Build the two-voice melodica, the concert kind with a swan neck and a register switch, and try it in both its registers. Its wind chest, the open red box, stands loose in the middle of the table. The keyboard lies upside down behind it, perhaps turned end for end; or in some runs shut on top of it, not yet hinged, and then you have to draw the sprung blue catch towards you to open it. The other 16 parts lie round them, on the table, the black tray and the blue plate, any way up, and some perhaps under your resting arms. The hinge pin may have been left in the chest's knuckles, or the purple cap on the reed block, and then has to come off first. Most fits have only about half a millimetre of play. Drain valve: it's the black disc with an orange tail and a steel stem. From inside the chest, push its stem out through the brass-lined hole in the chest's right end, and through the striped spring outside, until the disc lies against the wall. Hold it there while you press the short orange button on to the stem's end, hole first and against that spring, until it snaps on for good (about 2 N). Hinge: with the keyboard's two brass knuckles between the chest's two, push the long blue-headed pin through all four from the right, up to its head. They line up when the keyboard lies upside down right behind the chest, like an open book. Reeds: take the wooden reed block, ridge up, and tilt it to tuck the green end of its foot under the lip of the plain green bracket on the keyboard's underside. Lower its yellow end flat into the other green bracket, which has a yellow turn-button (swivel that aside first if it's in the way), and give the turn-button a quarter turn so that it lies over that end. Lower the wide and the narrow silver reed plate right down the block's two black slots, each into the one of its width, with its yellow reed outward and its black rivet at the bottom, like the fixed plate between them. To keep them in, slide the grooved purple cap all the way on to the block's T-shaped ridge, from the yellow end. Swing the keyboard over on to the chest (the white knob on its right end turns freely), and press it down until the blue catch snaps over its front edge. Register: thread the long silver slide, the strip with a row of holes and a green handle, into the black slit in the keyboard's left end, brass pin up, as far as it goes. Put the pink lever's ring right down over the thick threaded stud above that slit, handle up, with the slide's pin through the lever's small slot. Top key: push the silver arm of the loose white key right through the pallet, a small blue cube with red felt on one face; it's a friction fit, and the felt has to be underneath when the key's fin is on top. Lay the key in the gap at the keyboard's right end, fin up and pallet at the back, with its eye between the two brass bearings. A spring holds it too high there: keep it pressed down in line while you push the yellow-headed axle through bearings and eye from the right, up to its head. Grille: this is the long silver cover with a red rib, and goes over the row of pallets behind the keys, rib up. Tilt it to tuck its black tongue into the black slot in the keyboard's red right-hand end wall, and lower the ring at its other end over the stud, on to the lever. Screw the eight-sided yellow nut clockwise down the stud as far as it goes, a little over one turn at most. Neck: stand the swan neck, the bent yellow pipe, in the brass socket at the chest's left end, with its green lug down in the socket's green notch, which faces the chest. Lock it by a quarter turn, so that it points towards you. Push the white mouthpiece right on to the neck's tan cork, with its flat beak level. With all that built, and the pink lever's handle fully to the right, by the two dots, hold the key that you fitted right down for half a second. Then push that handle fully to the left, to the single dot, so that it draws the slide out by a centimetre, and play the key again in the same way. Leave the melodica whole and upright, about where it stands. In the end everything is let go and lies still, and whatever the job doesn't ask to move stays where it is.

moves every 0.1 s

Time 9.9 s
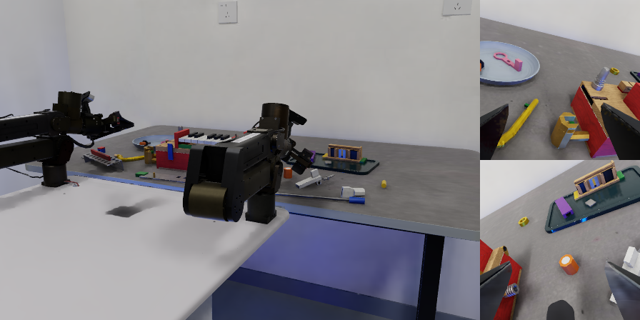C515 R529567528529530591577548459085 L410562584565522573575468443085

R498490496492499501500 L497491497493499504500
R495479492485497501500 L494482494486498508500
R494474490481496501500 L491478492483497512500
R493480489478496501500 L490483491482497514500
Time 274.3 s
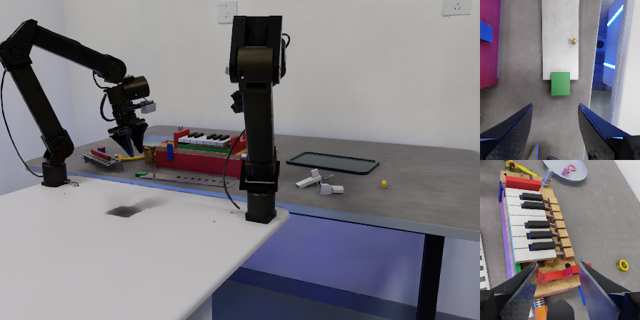C515 R498541547458558570562462569037 L422578558522597494468501405042

L500501495497501499500
L500500495
L500500495
L500501495
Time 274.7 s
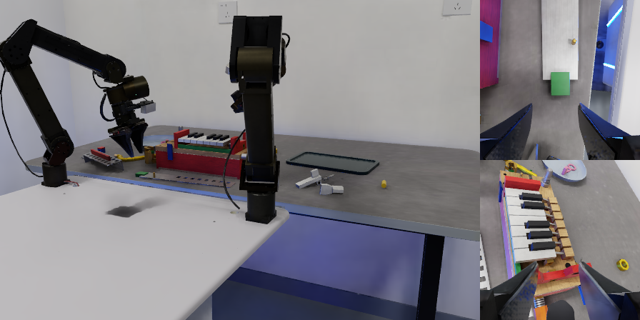C515 R498541547458558570562462568037 L422578558523597494468501405042

L500501495
L500501495
L500501495
L500501495
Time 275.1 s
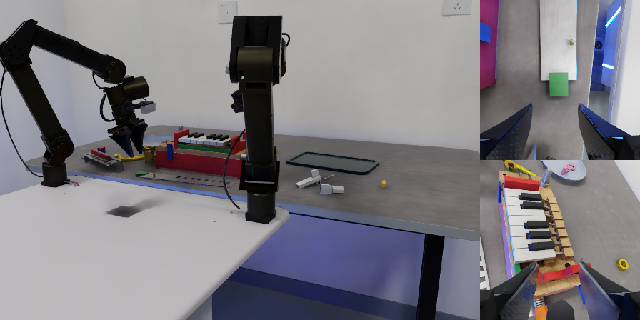C515 R498541547459558570563463568037 L422578557523597493468501405042

L500500497
hold
hold
hold
L501510498
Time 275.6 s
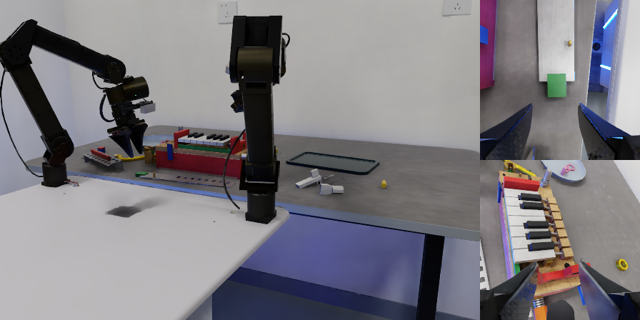C515 R498541547459558570563462568037 L422579557523597492467500405042

L502520498500500501500
L503515499
L504513501
L503514502
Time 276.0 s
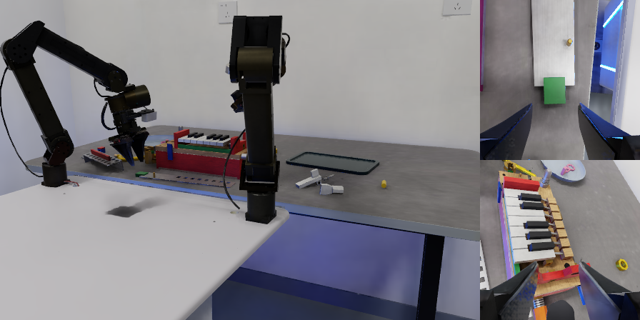C515 R498541547459558570563462568037 L422585556522597491467499406042

L502514501
L503511501
L503510501
L502509502
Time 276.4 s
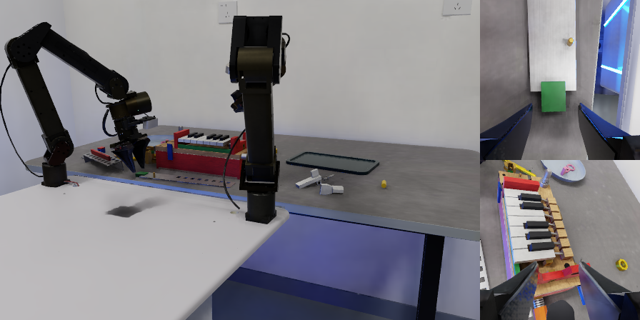C515 R498541547459558570563462568037 L423589556523597491467499406042

L501505502
L501505502
L501506501
L501508501
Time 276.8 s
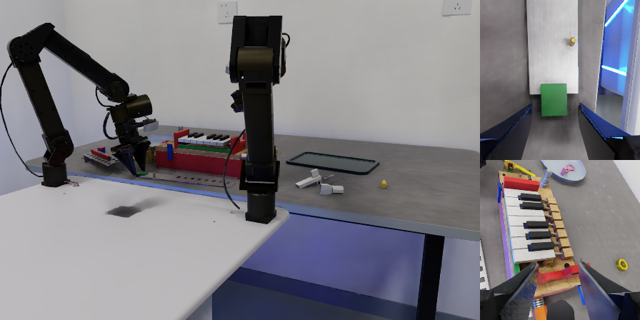C515 R498541547459558570563462568037 L423592556523597491467499406042

L502507501
L501504502
L501501502
hold
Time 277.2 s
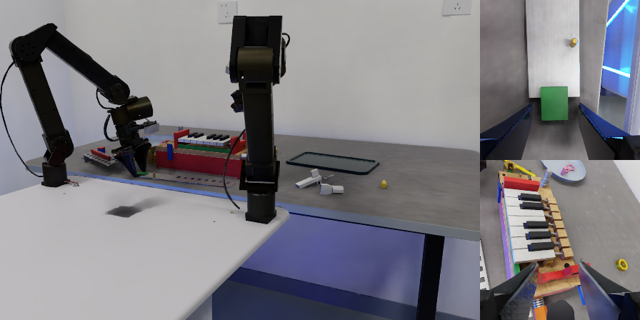C515 R498541547459558570563462568037 L424593556523597491467499406042

hold
hold
hold
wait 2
L500500500501499501460
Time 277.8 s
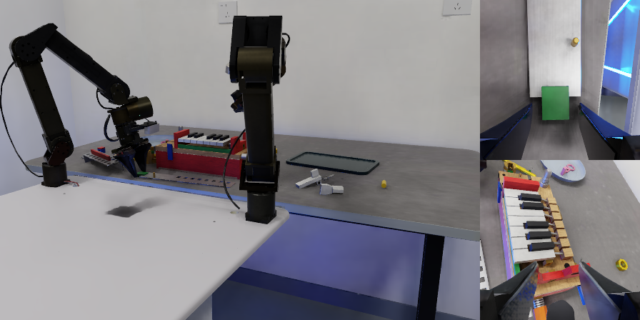C515 R498541547459558570563462568037 L424593556522597492467500405034

L500500500501500501460
L499500500500500500474
L499500500500500500478
L499500500500500500478
L499500500500500500478
L500500499
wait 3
L499489500
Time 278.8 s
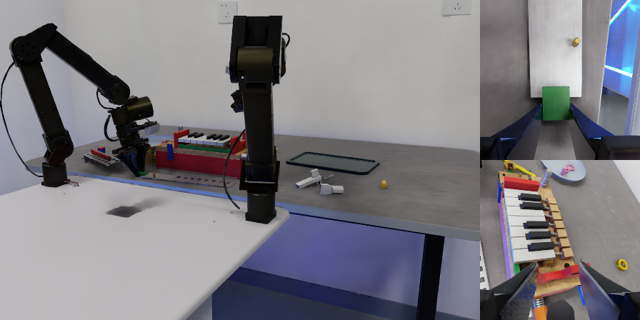C515 R498541547459558570563462568037 L424592556522597493468500405024

L499478500
L500469501
L500467500499500498490
L497466502500500496490
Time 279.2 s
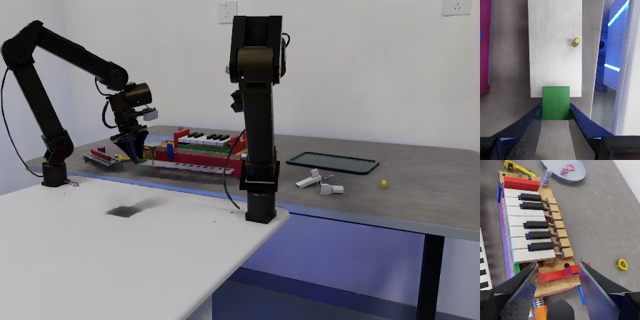C515 R498541547459558570563462568037 L423582557523597495468502405024

L496464504501501494490
L498468503500502493490
L498467502500502493490
L497464503501502493490
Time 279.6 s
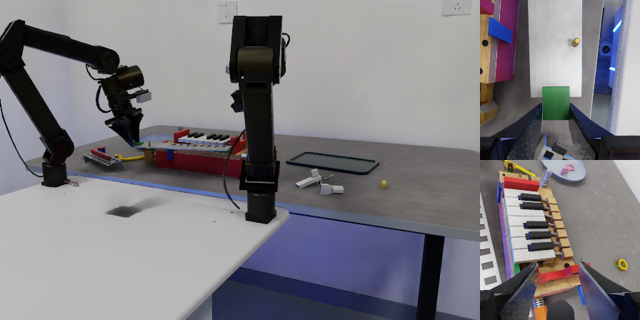C515 R498541547459558570563462568037 L421569560529596498469508405024

L498466503502502493490
L498467503502502493490
L497464504502502492490
L499466504502502492490
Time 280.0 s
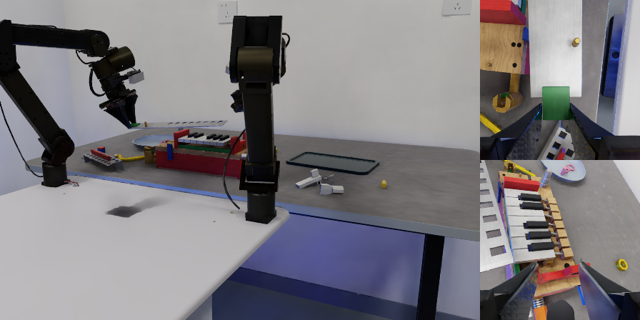C515 R498541547459558570563462568037 L419556563536593503470515406024

L498467504503503493490
L496465506504503494490
L496467506503502494490
R490503503497503501500 L493471510503503495490
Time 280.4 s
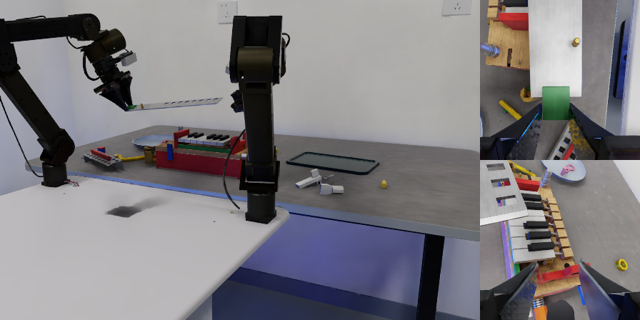C515 R497541547459558570563463568037 L416544567541591509470523407024

R481506507495506502500 L490473515504503496490
R482506508494507503500 L491476515504503496490
R479508511494510504500 L489482516503503498490
R472509513494512505500 L487486520502504499490
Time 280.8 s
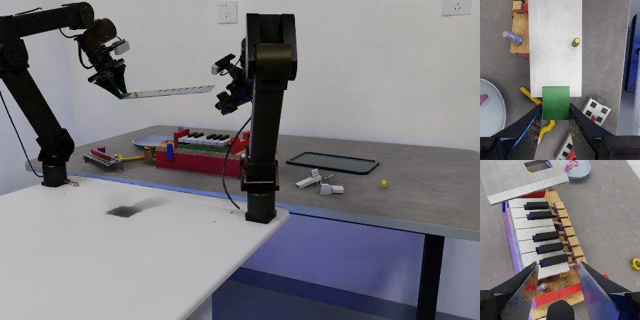C515 R488544550462562568569470566037 L411537575541590514470528409024

R472508514494512505500 L486489522503504500490
R473508514495513505500 L486492522503504500490
R471508515496514505500 L486495523502503500490
R471507515497514506500 L486497523502503501490
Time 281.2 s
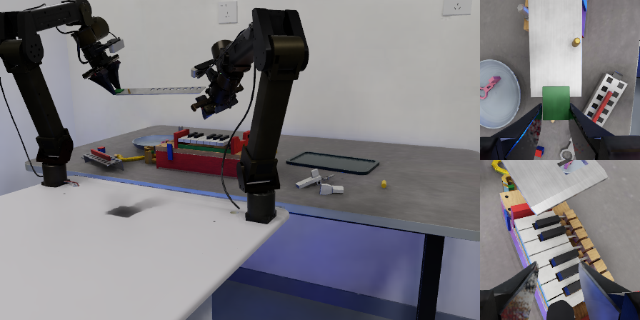C515 R475548555468566568579478558037 L403535586538591517468530410024

R471507515498515507500 L486497523502503501490
R470506516499515507500 L485497525502503501490
R472506515500514507500 L485497524502503501490
R472506515501514508500 L484498525502503502490
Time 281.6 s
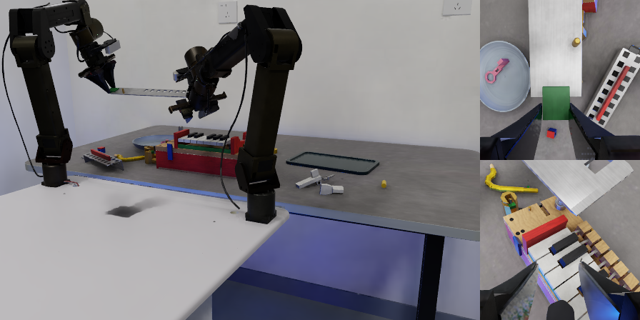C515 R463552560474565571588486545037 L396535597534592520466531411024

R470507515502514509500 L483498527503503502490
R473506514502513508500 L484499524502502502490
R474505514503512509500 L484500525502502502490
R472505515504513510500 L483502527501502503490
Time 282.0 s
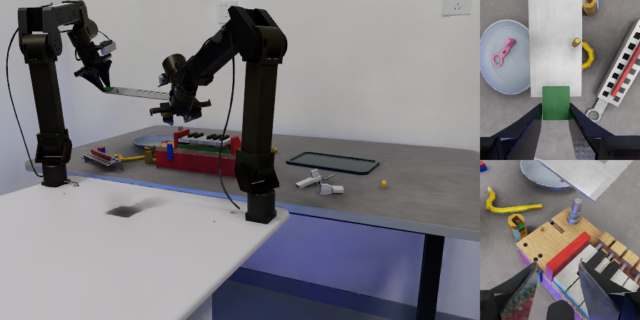C515 R451555565478561576595495531037 L389535607529593522463532413024

R475505513504511509500 L484504524501502503490
R488502508502507505500 L485510522499502502490
R499499505501504502500 L485515523497502501490
R502500503 L487516521496501501490
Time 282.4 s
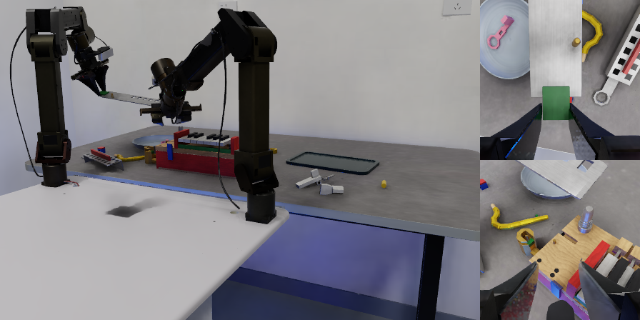C515 R446555567480558579597500525037 L382540617525595519461528412024

R502502502 L489521517495501501490
R502502502 L491526515494502501490
R502501502 L492526513493501500490
R502501502 L493528511492501500490
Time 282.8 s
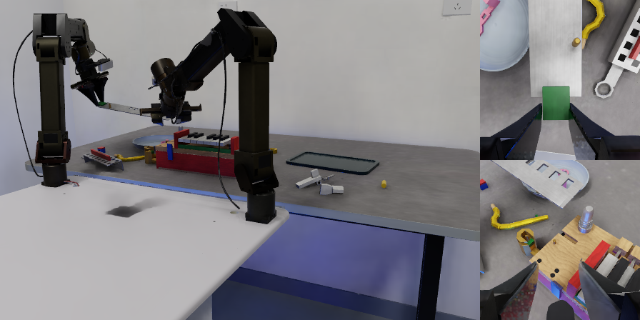C515 R446555567480558579597501525037 L378550623523597512459520411024

R502501501 L494530509491501500490
R502502501 L495529507491501500490
R502502501 L495529507491501499490
R502502501 L496529507492501499490
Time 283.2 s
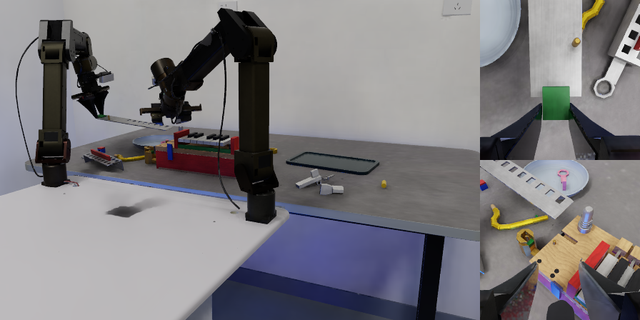C515 R446555567480558579597501524037 L375562627521598501459510410024

R502502501 L496528506492501499490
R502502501 L499515503495500499490
R502501501 L500511501496500499490
L500512500496500498490
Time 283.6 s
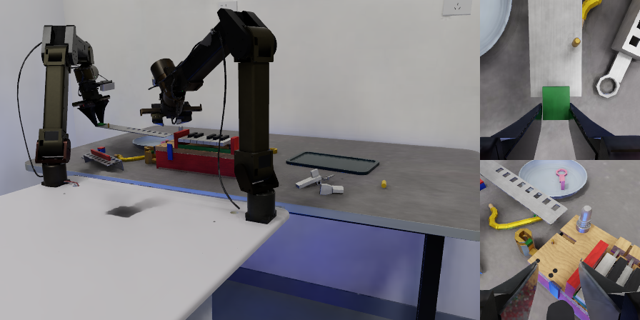C515 R446556567481558579597500524037 L374569629520598496458505409024

L500515500496500498490
L500512499497500498490
L502509498497501498490
L502509497497501498490
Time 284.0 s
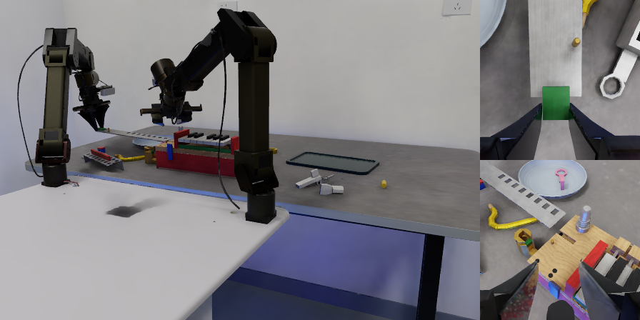C515 R446556567481558579597500524037 L373573630520598494458503409024

L502509496
L502509496
L502509497
L502508497
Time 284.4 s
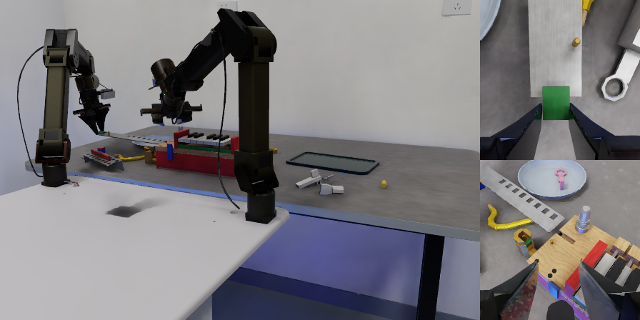C515 R446556567481558579597500524037 L373576630520598493458503409024

L502505497
L502503497
L502502496
L502501496
L502501496
L502501496
L502501496
L502501496
L502501496
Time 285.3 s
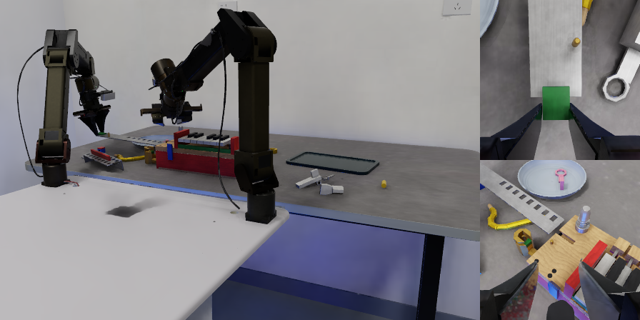C515 R446556567481558579597500524037 L373577630520598493458502409024

L503501496
L503500498
L502500499
L502500499
L502499499
L502499499
L502500499
L502500499
L502499499
L502499499
L502500499
L502499499
L502499499
L503499499499499498490
L504499498499499497490
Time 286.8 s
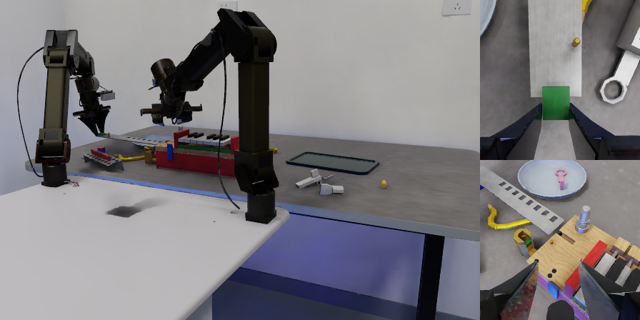C515 R446556567481558579597500524037 L373577629521597492458501409024

L504499498499499496490
L505500498499499497490
L507500497
L506500497
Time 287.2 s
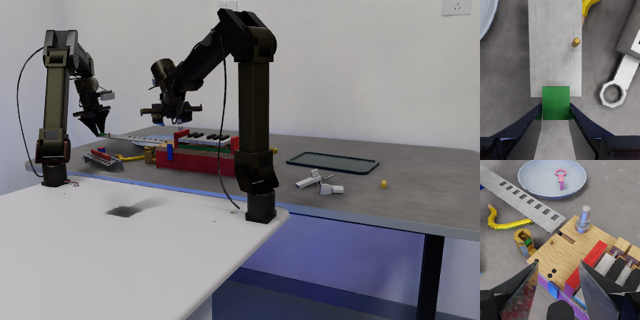C515 R446556567481558579597500524037 L374577628523597491458501409024

L504499499
L503498500
L503498500
L503498500
L503498500
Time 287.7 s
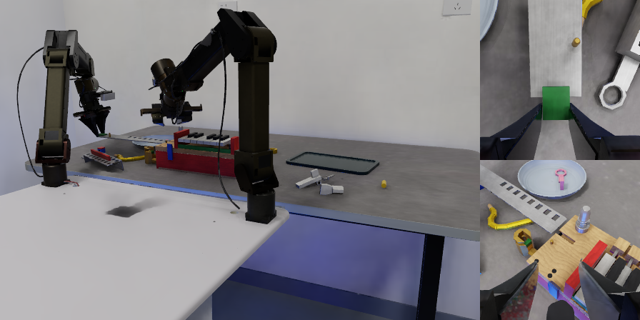C515 R446556567481558579597500524037 L374577628524597491459501409024

L502498500
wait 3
L502500499
L504500498499501500490
L505501498
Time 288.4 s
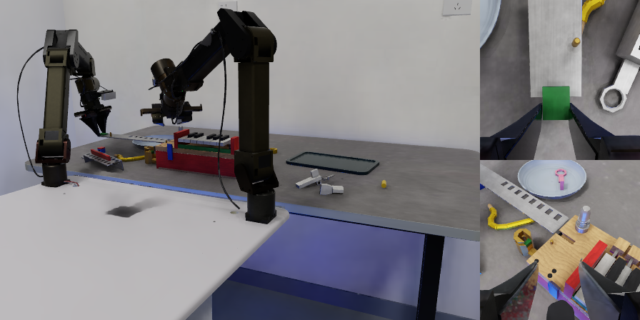C515 R446556567481558579597500524037 L375577628524597491458502409024

L505501498
L504500498
L504500498
L504500498
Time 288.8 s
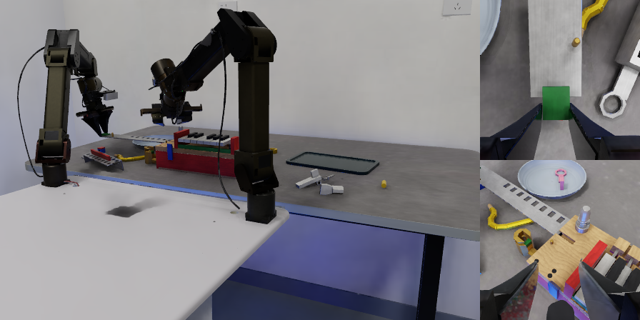C515 R446556567481558579597500524037 L377577627524597490458501409024

L504500498
L504500498
L505500498
L507501498
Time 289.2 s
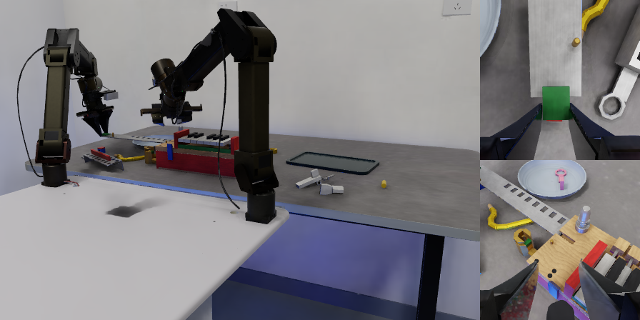C515 R446556567481558579597500524037 L378577626524597490458501409024

L508501497
L505500498
hold
hold
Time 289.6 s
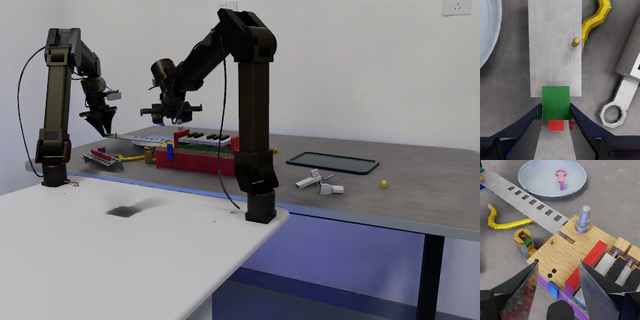C515 R446556567481558579597500524037 L380577626524597490458501409024

hold
R510498495499505501496 L504500498500500499508
R521496491498509501500 L508500497
R530495487496513501500 L511500496
R533496486495515501500 L510501496
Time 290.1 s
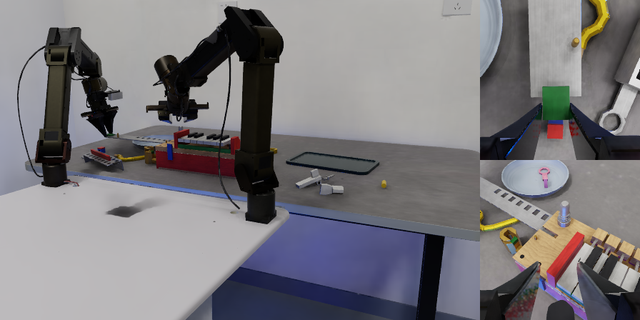C515 R454553564489560580599501513034 L383577624525596489458501409024

R535499484495516501500 L510501496
R536500484495516501500 L509501496
R536501484495516501500 L513501495
R535502484495516501500 L516501493
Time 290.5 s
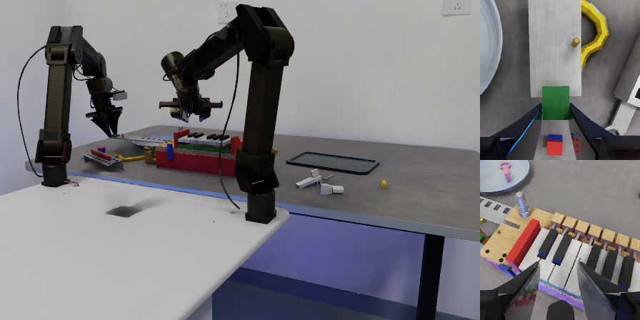C515 R466552559504563577600503493034 L388577621525596489458501409024

R535503484495516501500 L519501493
R536504483496516501500 L518501493
R536504483496516501500 L518501493
R536504483497516501500 L518501493
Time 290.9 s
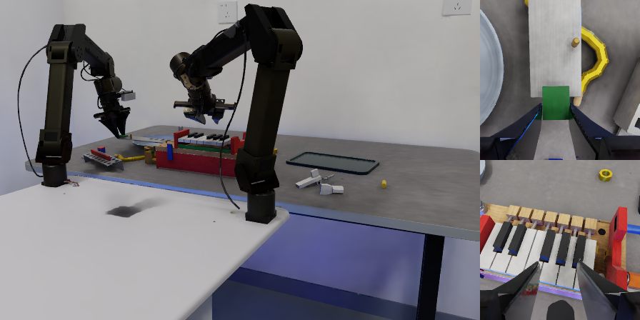C515 R479553553517567572596504474034 L396577617525596489458501409024

R536504483497516501500 L518501493
R536504483497516500500 L518501493
R535503483497516500500 L519501492
R536503483497516500500 L519500492
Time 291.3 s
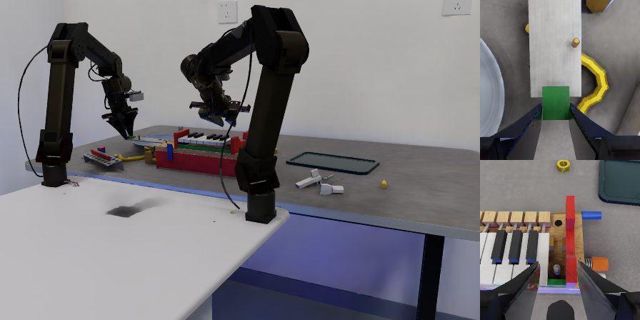C515 R492554548530570565589504455034 L404577614525596489458501409024

R536503482498517500500 L519500492
R536503482498517500500 L519501492
R536503482498516500500 L519501492
R537503482498516499500 L519501492
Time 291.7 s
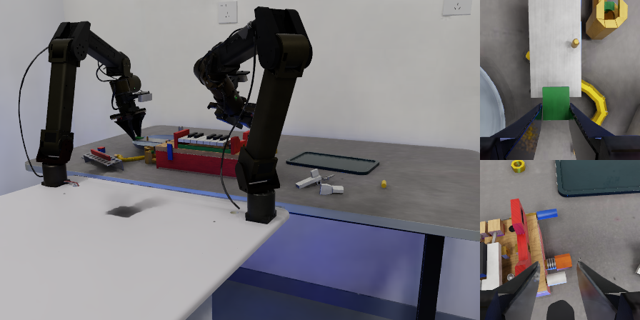C515 R505555542542571556578503438034 L411577610525596489458501409024

R536503482498516499500 L519500493
R536504481499516499500 L520501492
R536506481499516498500 L520501493
R536508482499516498500 L519500493
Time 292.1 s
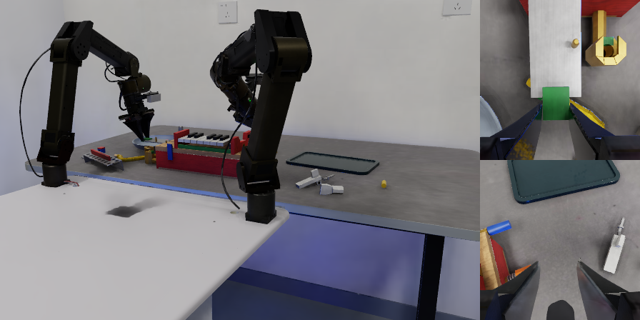C515 R518557536553571546564502423034 L419577606525596489458500409024

R535511482499515498500 L519500493
R534514482499515499500 L519501493
R522508489500510499500 L511501497
R520511491500509499500 L510501498
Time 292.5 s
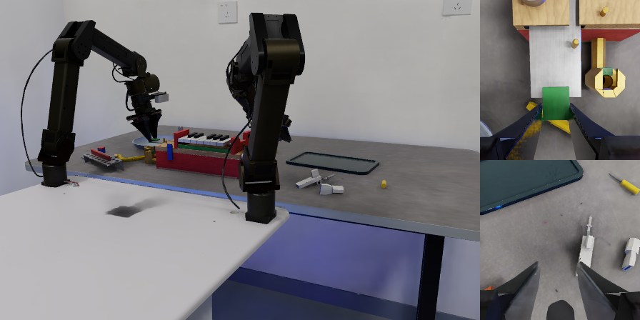C515 R529562531560571536550501414034 L426577603525596489458500409024

R524516489500511499500 L513500496
R520514489500509499500 L512501497
R516513492500507499500 L511501497
R516514493500506499500 L510501498
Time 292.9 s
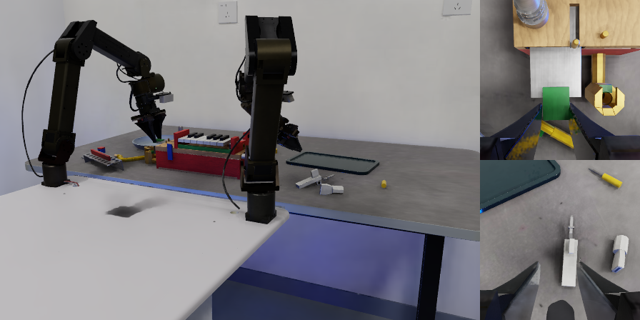C515 R537568528565571528540500408034 L430577600525596489459500409024

R514513493500506499500 L510501498
R511510495500504499500 L508501499
R508507496500503499500 L505501500
R504503498 L506501500
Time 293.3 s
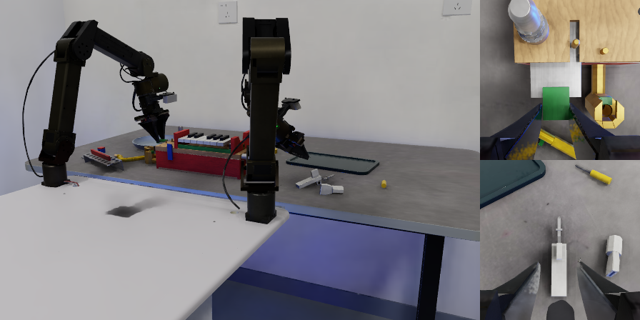C515 R541572526567570525534500406034 L433577599525596489459501409024

L508501499
L508501499
R501500498 L507501499
R501500498 L506501500
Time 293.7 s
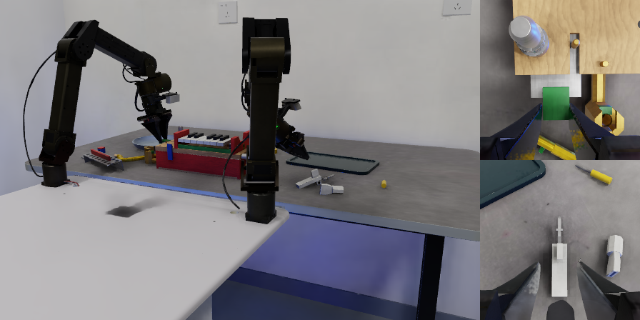C515 R541572526567570525534500406034 L435577598525596489458501409024

R500500498 L507501500
R500500498 L507501499
R501500498 L504501501
R501500498 L503501502
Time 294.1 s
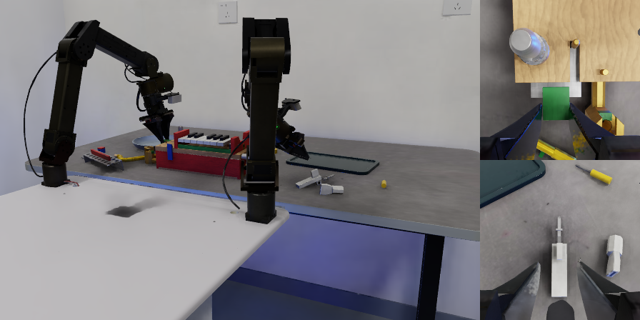C515 R541572526567570525534500406034 L437577597524596490459501409024

R500499498 L503501501
L503501501
R501500498 L503501502
R501500498 L503501502
R500500498 L503501501
R500500498 L503501501
R501500498 L503501502
R501500498 L503501501
R500500498 L503501501
L503501502
R501499498 L503500502
R506508500 L503501501501501499515
R512517503 L503501501501501499515
R513520505 L502501503501500500509
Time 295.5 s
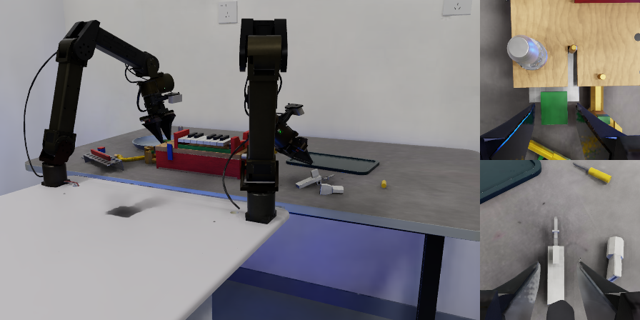C515 R544576526567570523533499406034 L437577596525596488458500409037

R511519508 L500501505
R509515507 L498489505
R507513506 L497478505
R506511505 L496474507502496502500
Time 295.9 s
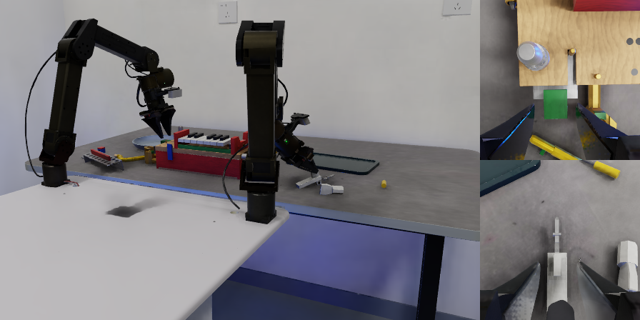C515 R548582528567570523534499406034 L438571597526596488458500409038

R506512504 L495476509502492503500
R503507503 L495487513502485505500
R500502502 L495497516503481507500
R499500501500499501466 L495503518503478507500
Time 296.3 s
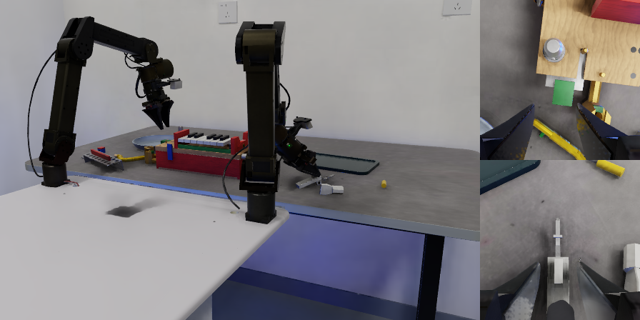C515 R549584529567570524534499406026 L436566600523597493475499403038

R499501500500499502466 L496505519504477507500
R499501500500499501481 L498505520505477506500
R499501500500499501494 L498504521505477505500
R499501499500500501494 L498504521505477504500
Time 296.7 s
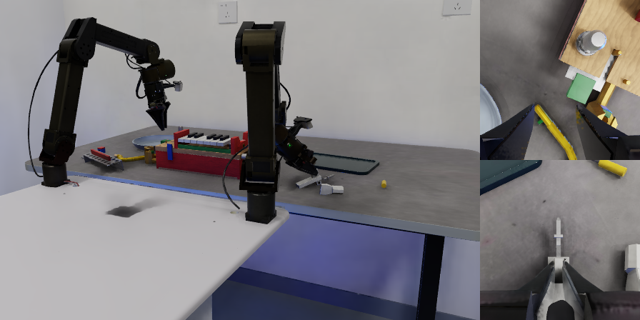C515 R549584529567570524535500406007 L435568604518598500504499400038

R499501499500500501494 L498504521506477504500
L498504521506477504500
L499503521506477504500
L499503521507477503500
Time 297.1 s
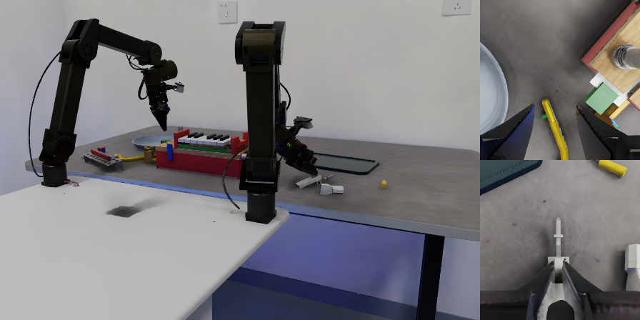C515 R549584529567570524535500406007 L435569609513599507531503405038

L498503521507477502500
L498503521507477502500
L498504521507477502500
L498503522508477501500
